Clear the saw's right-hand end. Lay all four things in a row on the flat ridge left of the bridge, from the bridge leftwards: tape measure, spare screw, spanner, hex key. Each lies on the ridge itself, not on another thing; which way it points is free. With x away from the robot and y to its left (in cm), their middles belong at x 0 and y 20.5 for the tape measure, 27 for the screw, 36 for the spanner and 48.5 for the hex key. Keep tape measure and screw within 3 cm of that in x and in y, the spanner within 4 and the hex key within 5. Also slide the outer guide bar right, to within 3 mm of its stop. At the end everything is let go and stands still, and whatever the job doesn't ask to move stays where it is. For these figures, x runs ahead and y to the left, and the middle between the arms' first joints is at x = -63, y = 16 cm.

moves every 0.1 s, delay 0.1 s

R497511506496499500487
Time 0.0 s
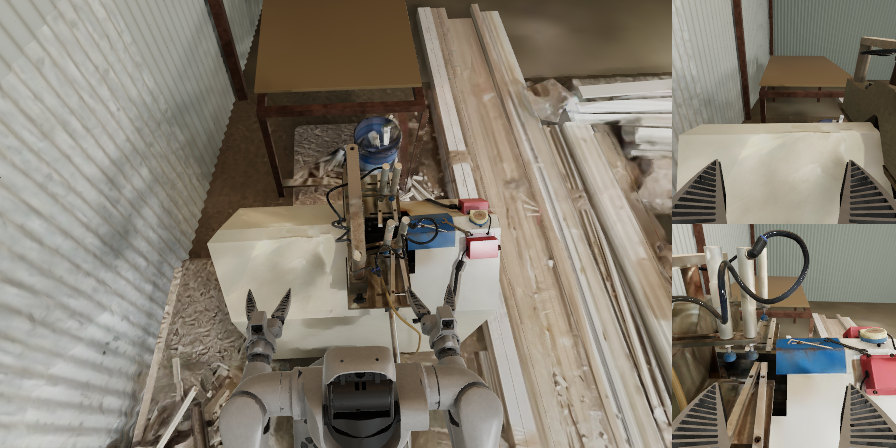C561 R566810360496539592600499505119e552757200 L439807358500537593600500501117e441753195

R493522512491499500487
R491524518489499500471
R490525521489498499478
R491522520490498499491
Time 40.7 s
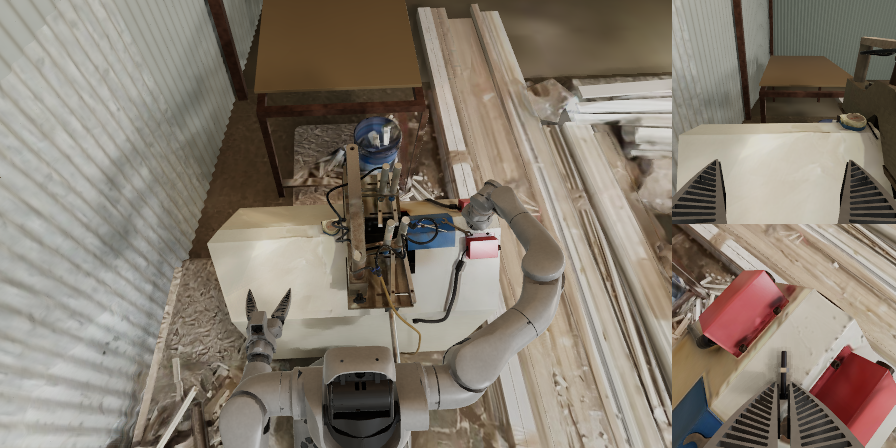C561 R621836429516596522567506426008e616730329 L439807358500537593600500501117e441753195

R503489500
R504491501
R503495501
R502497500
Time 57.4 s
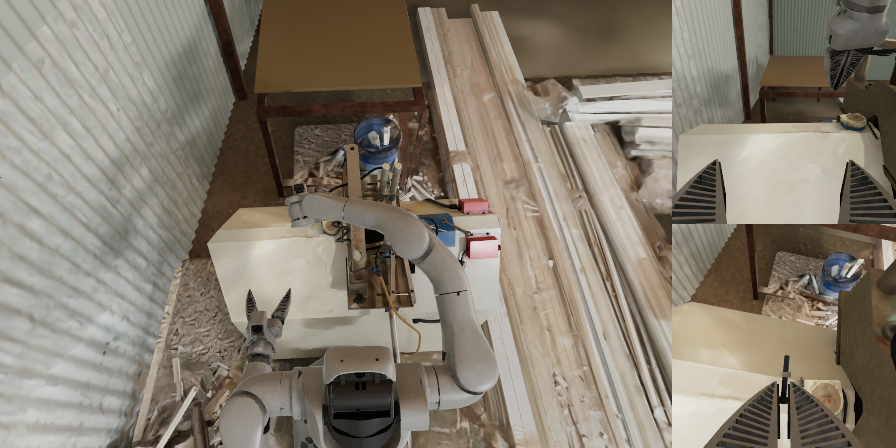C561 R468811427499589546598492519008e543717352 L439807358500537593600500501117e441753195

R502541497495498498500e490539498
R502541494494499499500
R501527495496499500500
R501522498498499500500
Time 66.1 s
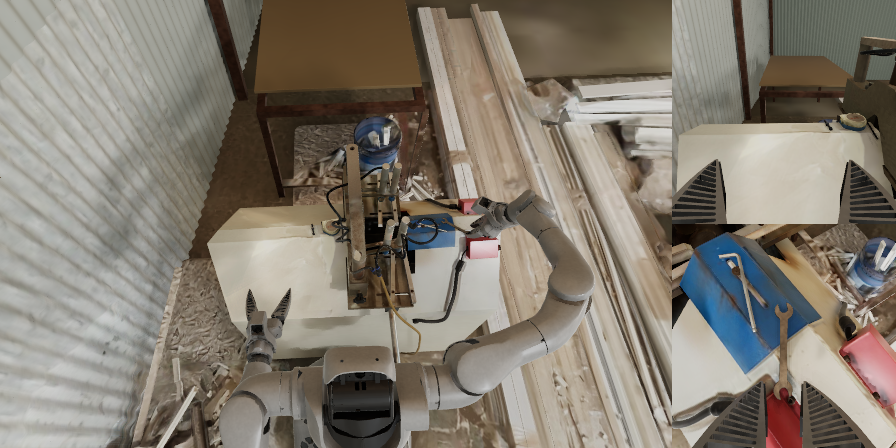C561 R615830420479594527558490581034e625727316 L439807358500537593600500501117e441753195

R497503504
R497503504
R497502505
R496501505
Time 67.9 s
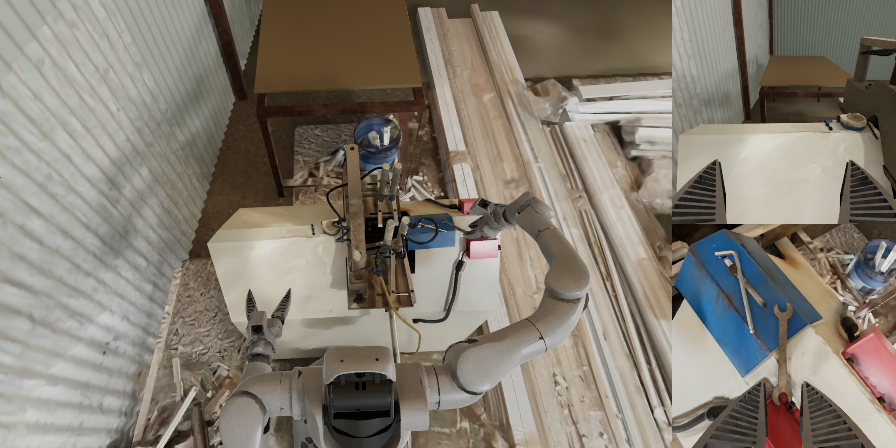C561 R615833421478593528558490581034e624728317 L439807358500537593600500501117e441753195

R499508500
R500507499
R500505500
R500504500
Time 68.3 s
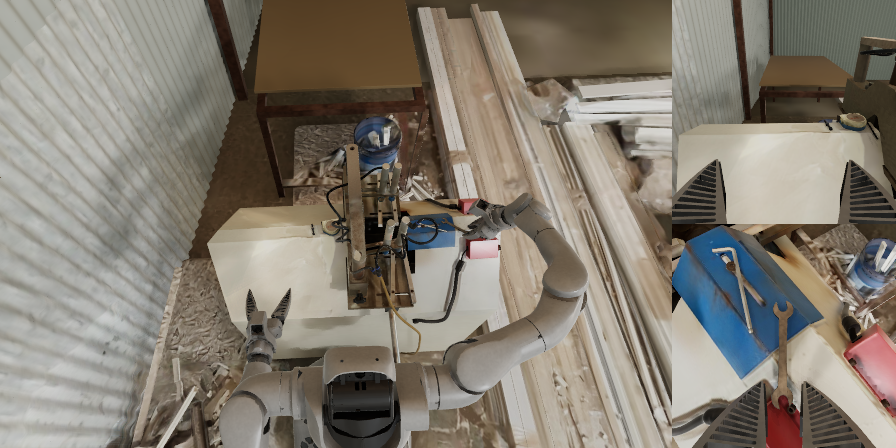C561 R615835422478593528558490581034e624729318 L439807358500537593600500501117e441753195

R500504499500500500496
R500503499
R499503499
R499503499
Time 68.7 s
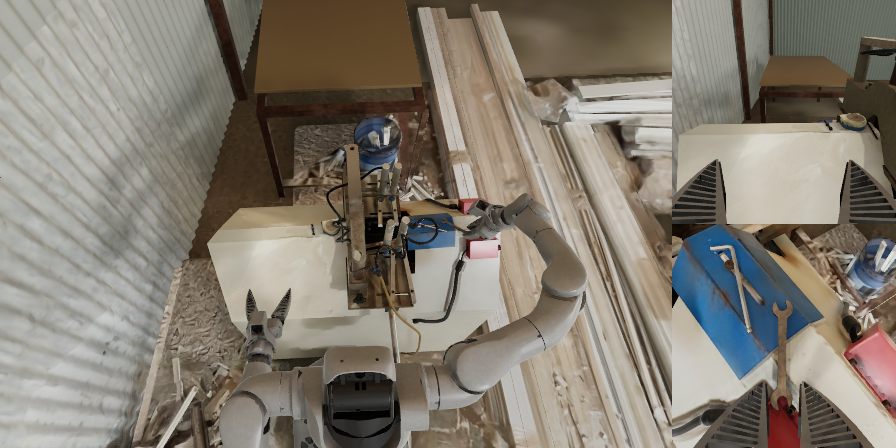C561 R615836422478593528558490581031e624729318 L439807358500537593600500501117e441753195

R500502499499500500495
R500502499499500500495
R499501499500500500495
R499501498500500500495
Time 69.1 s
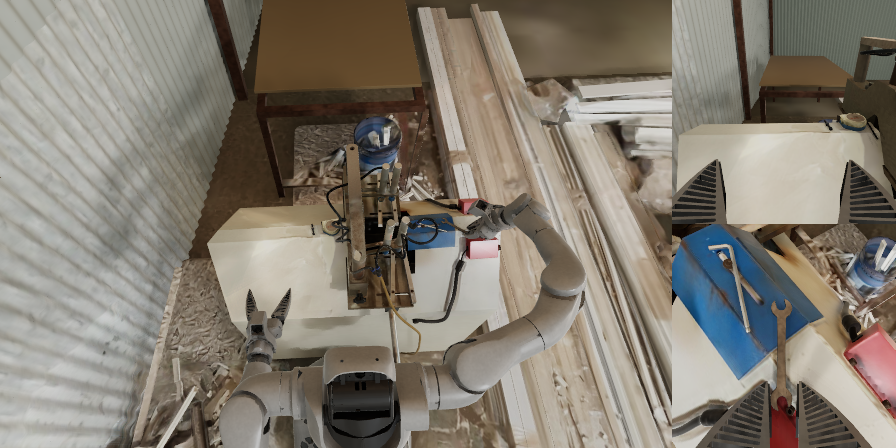C561 R614836422478594528558490581025e624729319 L439807358500537593600500501117e441753195

R501501499500500500495
R502500500500500500495
R501500500500500500495
R499501499500500500495
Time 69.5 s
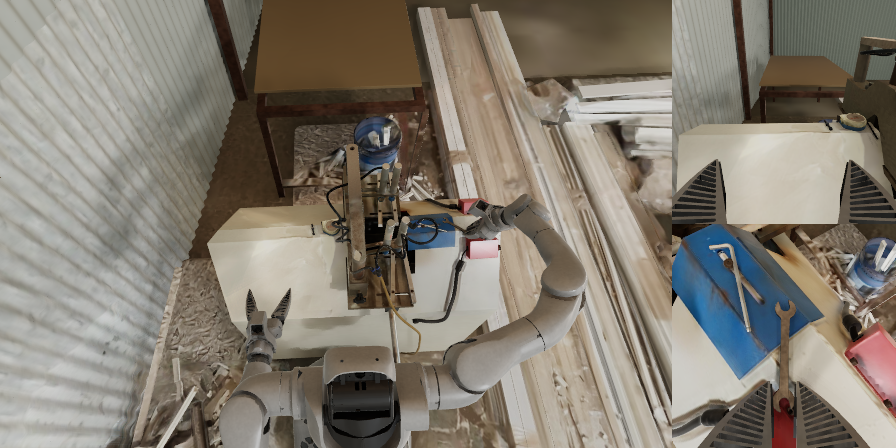C561 R615836422478593528558490581021e624729318 L439807358500537593600500501117e441753195

R499499499500500500507
R501496499
R502492499
R503490499
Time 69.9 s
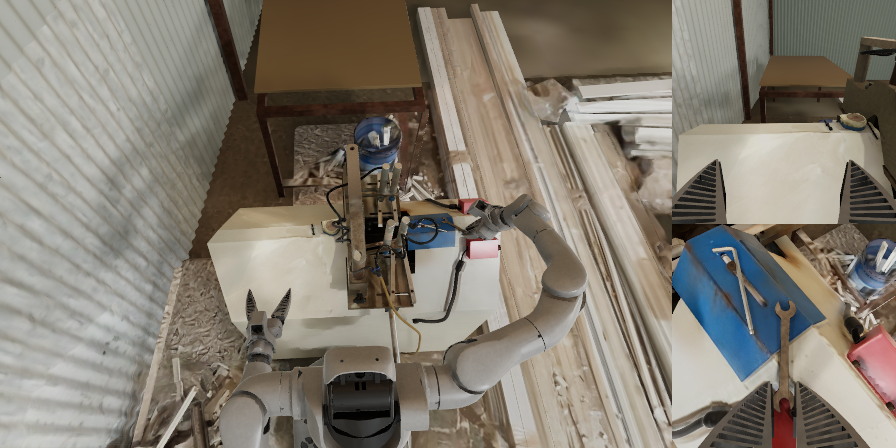C561 R614835422477593528558490581021e624729318 L439807358500537593600500501117e441753195

R504494499
R504498499
R503500498
R503500498
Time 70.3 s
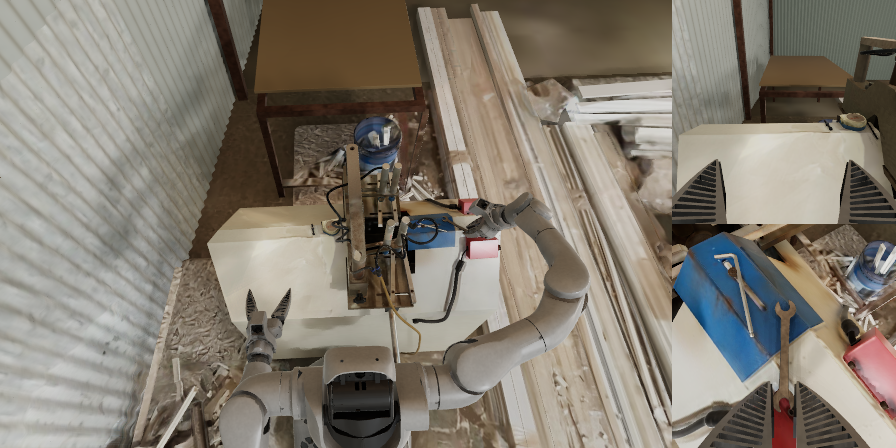C561 R614833422477593528558490581021e624728317 L439807358500537593600500501117e441753195

hold
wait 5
R498484499
R495469498501501500500
R486456505506503501500
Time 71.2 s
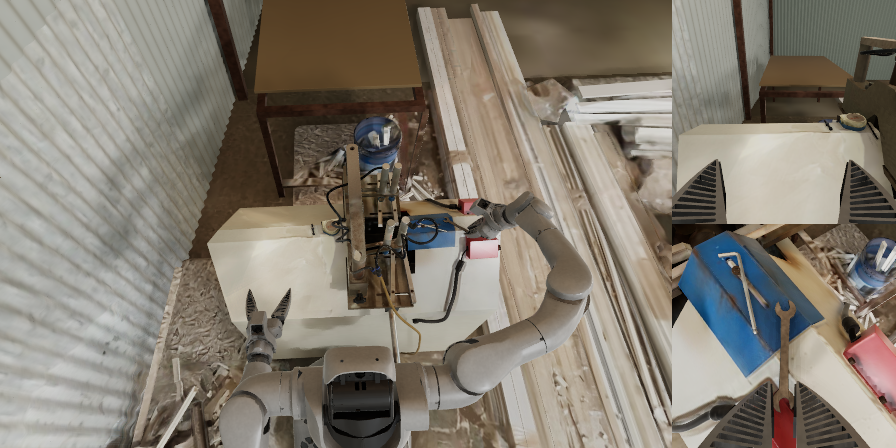C561 R614830420478594527558490581021e625727316 L439807358500537593600500501117e441753195

R478452509509504501500
R474451512510505501500
R473451512510505501500
R470450512510505502500
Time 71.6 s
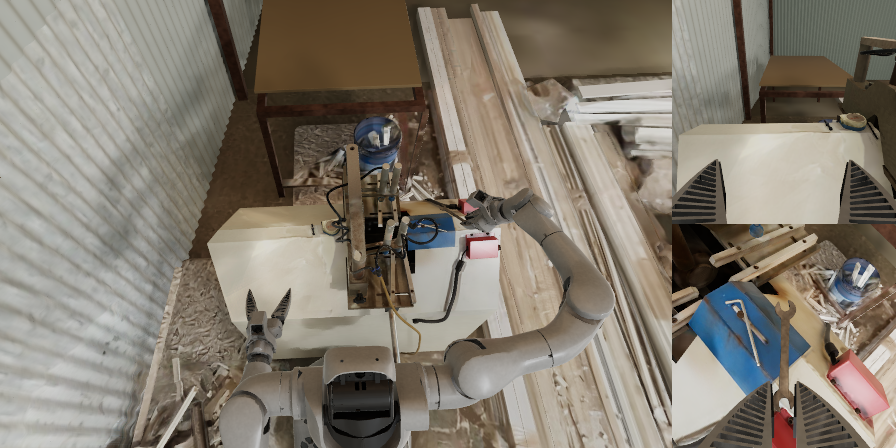C561 R606813423479590538563482576021e628723308 L439807358500537593600500501117e441753195

R470450511510505502500
R469452511509505502500
R467454510508505502500
R464459509508505502500
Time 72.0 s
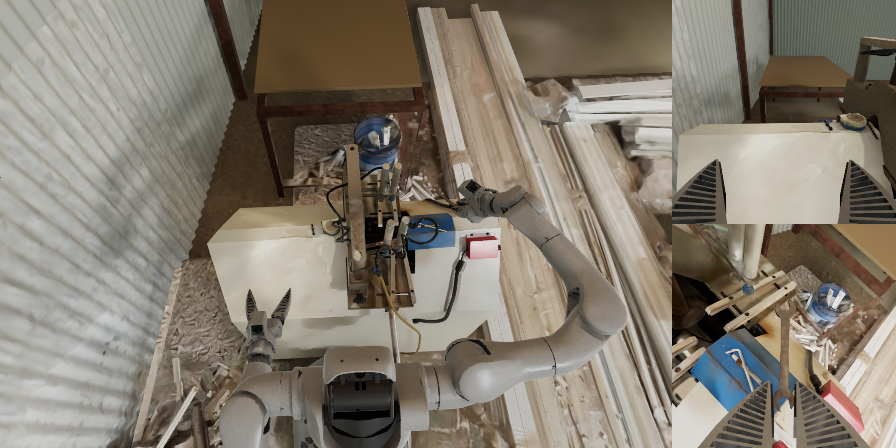C561 R594794427481584551569475568021e629721305 L439807358500537593600500501117e441753195

R461462508508504501500
R463471505505503500500
R466478504504502500500
R468481504503502501500
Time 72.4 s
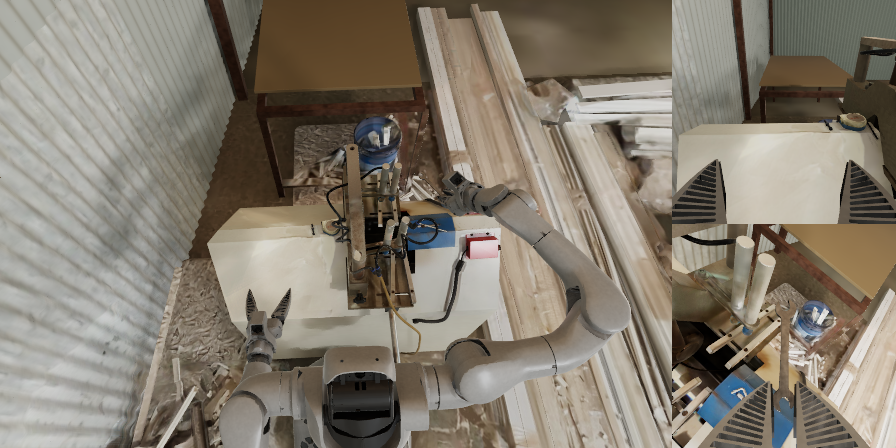C561 R579781429483578560574470561021e628717308 L439807358500537593600500501117e441753195

R466484503502502501500
R465487503502502500500
R465491502502501500500
R464494502
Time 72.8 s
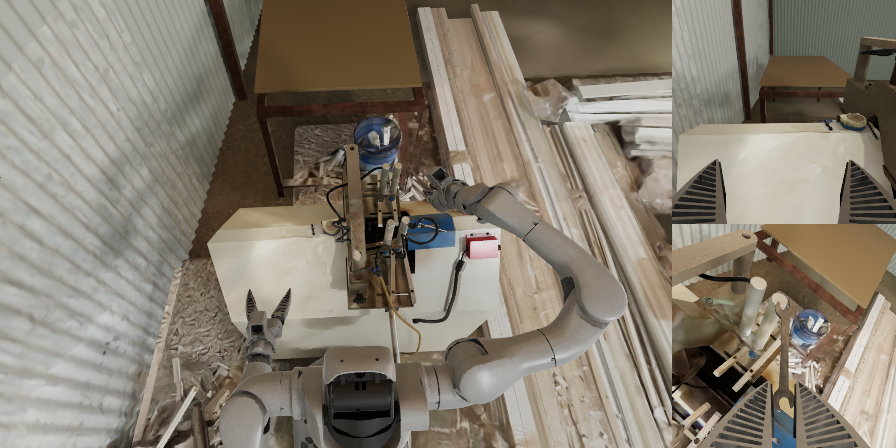C561 R565774430485576563576468556021e625711315 L439807358500537593600500501117e441753195

R461495502501501501500
R461496502e487494523
R461498501500501501500e486496524
R462506498
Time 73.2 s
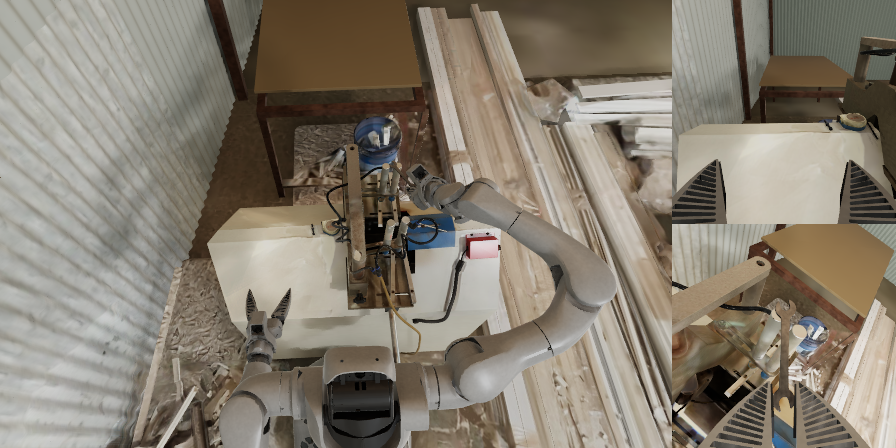C561 R552771431485575565577468555021e621707321 L439807358500537593600500501117e441753195

R462503500
R461500501500501501500
R460500501
R461500501499501501500
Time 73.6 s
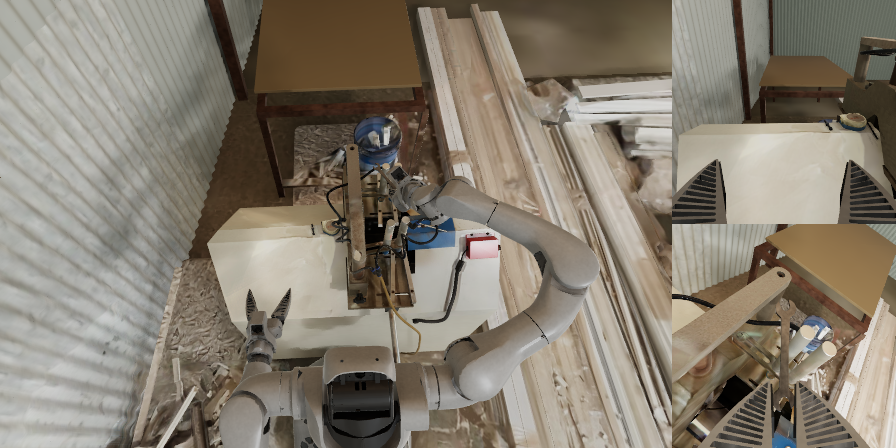C561 R538772430486575564578468554021e614704329 L439807358500537593600500501117e441753195

R461500501
R460500501500501501500e476498522
R461500500e476499520
R462505498498501502500
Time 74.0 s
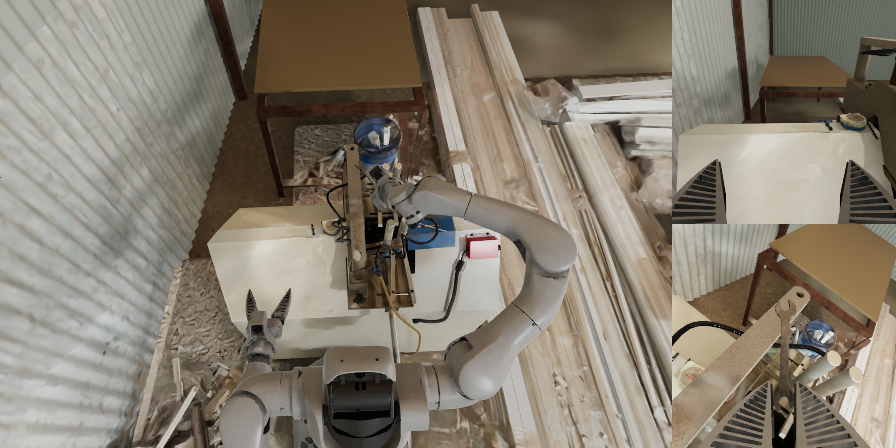C561 R524771431487575565579469552021e605701337 L439807358500537593600500501117e441753195

R460502500
R461500500500501501500
R460501499499502501500
R459502499e466485512
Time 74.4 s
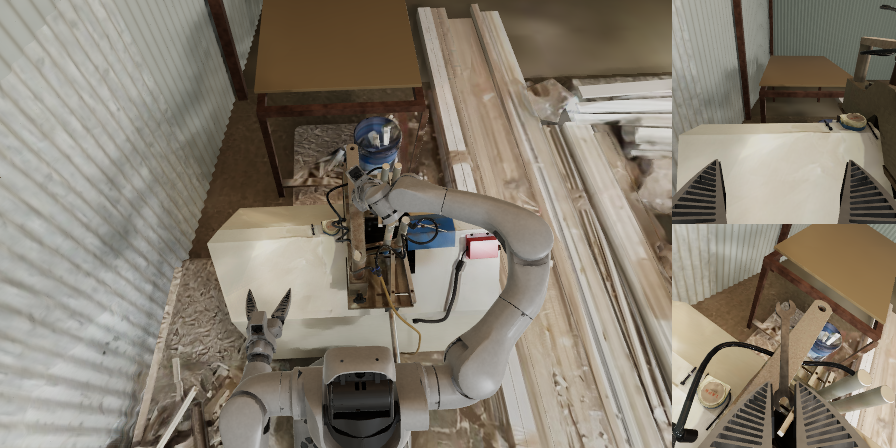C561 R510771430487576564580470551021e594698343 L439807358500537593600500501117e441753195

R460502499e467483509
R461500499500501501500
R461505499499502501500
R463509498
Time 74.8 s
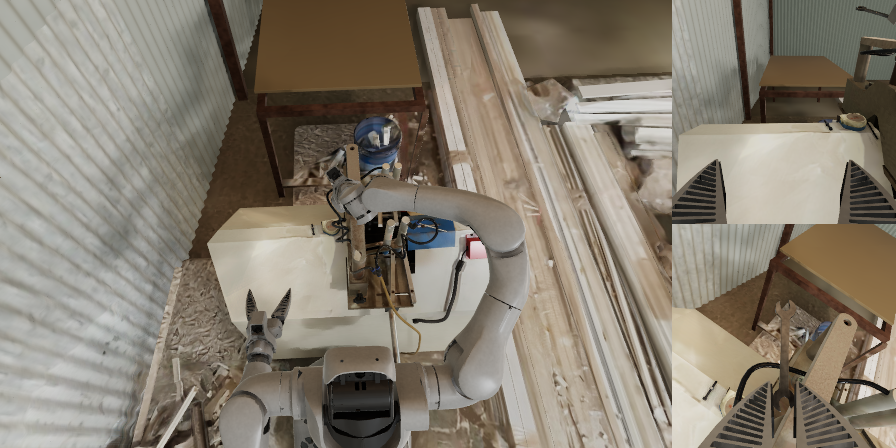C561 R495772430488576564582471550021e581694347 L439807358500537593600500501117e441753195

R463515495497501501500e465493505
R465520494495501502500e465493503
R466514497497501501500
R470520496497501501500
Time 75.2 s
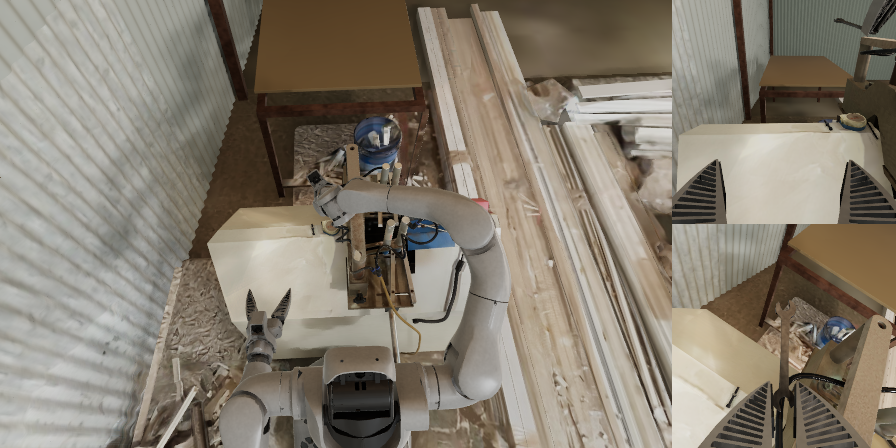C561 R482778429488579561582474550021e568693349 L439807358500537593600500501117e441753195

R474530493495501501500
R476532491494502501500e472509503
R480535490493501501500e474509502
R481533492494501501500
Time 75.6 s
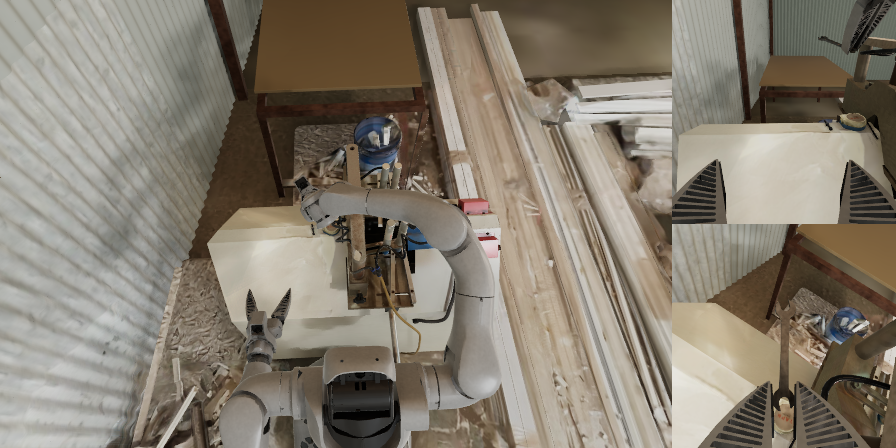C561 R473788427489582556583477550021e557697351 L439807358500537593600500501117e441753195

R484535491494501500500
R486539488493501500500
R487540488493501501500
R489540489493501501500
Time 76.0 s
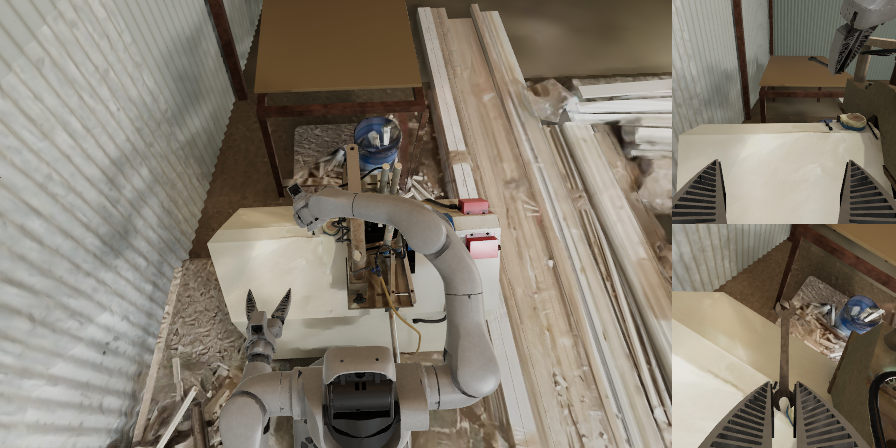C561 R467800425490586550584480551021e549704352 L439807358500537593600500501117e441753195

R489540488493501500500
R488540488493500500500
R487539487493500500500
R489539489493501500500
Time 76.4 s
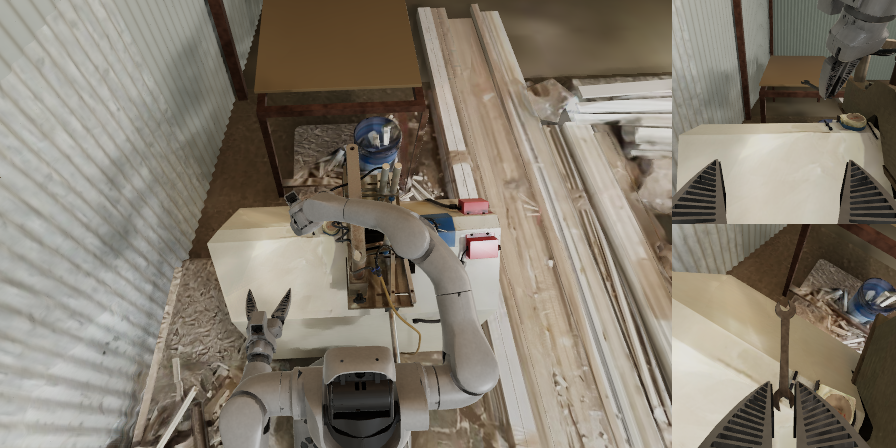C561 R463814422490590543584485551021e543714352 L439807358500537593600500501117e441753195

R489538489493501501500e483540496
R490535490494500500500e484539495
R494527490496501500500
R493521492497500501500
